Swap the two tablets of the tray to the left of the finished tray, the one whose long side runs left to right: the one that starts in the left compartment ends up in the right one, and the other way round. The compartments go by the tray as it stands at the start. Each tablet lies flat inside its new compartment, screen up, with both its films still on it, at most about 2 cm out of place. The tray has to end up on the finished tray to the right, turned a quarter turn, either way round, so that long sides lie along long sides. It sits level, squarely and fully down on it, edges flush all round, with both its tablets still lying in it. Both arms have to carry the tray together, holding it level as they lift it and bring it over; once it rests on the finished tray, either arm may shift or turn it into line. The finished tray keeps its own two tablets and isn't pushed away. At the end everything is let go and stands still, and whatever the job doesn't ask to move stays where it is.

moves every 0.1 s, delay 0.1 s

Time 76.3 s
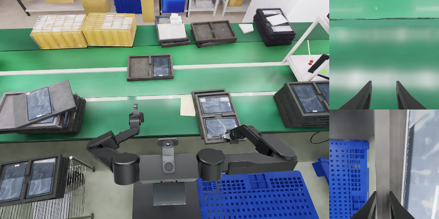C560 R611805357474597503494495600017e643707306 L451790409499570571600501501032e390762342

R497501500
R497501500
R498500500
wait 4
R498501505500499500490
R497501511500498500490
R496502517
R497501520
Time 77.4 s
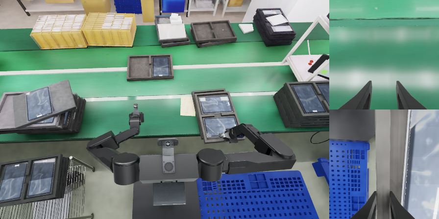C560 R609805359473596501493497600017e643709308 L451790409499570571600501501032e390762342

R499500518
R499499515
R500499512
R501499508
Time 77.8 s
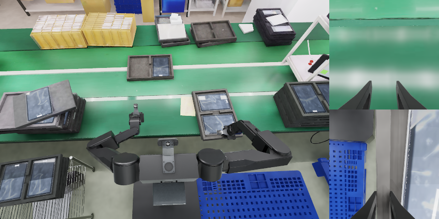C560 R608806365473596501491496600017e642712312 L451790409499570571600501501032e390762342

R502499507
R502499507
R501499509
R501499510
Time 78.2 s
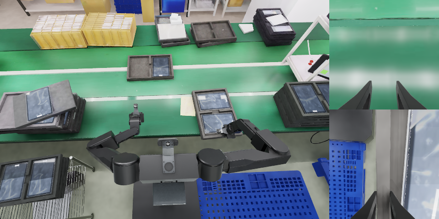C560 R607806367473596501491496600017e642713314 L451790409499570571600501501032e390762342

R501499509500500500490
R502499506
R502499504
R502499501
